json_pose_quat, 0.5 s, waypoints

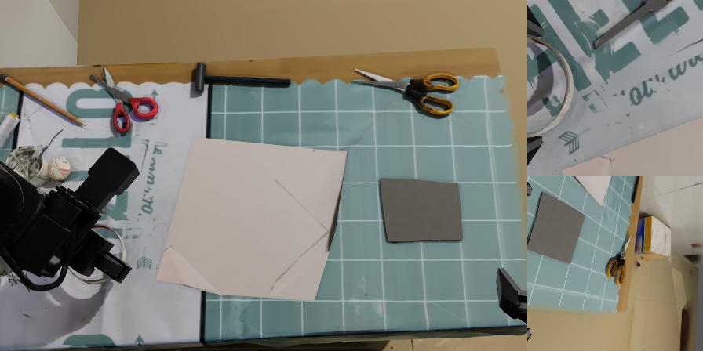R 258 -322 148, 78 24 -58, 27 -96 -3, 107. L 282 273 31, 1 0 -100, -58 -81 0, 88. Camera 160 9 872, 27 2 -96, -1 -100 -2
{"right": {"position": [0.258, -0.322, 0.148], "rotation": [0.078, -0.880, -0.114, -0.454], "gripper": 0.107}, "left": {"position": [0.282, 0.273, 0.031], "rotation": [0.000, -0.952, 0.305, -0.004], "gripper": 0.088}}

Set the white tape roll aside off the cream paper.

{"left": {"position": [0.282, 0.273, 0.015], "rotation": [0.001, -0.954, 0.300, -0.003], "gripper": 0.070}}
